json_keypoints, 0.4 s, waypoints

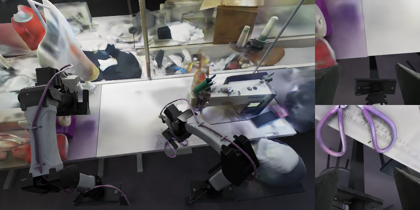R 226 -140 81, 12 3 -99, 63 -77 5, 87. L 280 326 306, 48 0 -88, 2 -100 1, 87. Camera -89 -13 901, 56 -1 -83, -2 -100 -1
{"right": {"points": [211.0, -144.0, 200.0, 192.3, -98.7, 78.2, 259.7, -181.0, 83.9]}, "left": {"points": [222.3, 326.5, 411.2, 281.1, 272.6, 306.8, 279.2, 379.6, 305.4]}}

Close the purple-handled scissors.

{"right": {"points": [218.3, -133.7, 196.0, 189.6, -87.7, 76.3, 262.3, -166.2, 76.6]}, "left": {"points": [222.3, 326.5, 411.3, 281.1, 272.7, 306.9, 279.3, 379.6, 305.5]}}
